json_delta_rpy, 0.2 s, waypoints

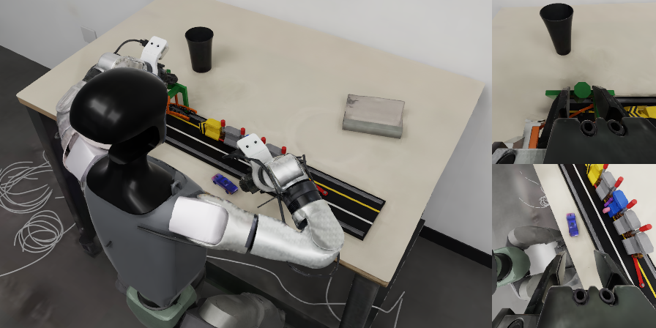R 240 -69 95, 25 58 -78, 94 -35 4, 41. L 409 307 113, 76 1 -65, 2 -100 1, 34. Camera -354 -464 923, 56 39 -73, 57 -82 0

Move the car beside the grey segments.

{"right": {"position": {"x": -5.7, "y": 13.6, "z": -21.5}, "rotation": {"roll": -5.6, "pitch": 4.4, "yaw": 0.8}, "grip": 0.48}, "left": {"position": {"x": 2.8, "y": 0.8, "z": 6.5}, "rotation": {"roll": 0.5, "pitch": -1.6, "yaw": 0.0}}}
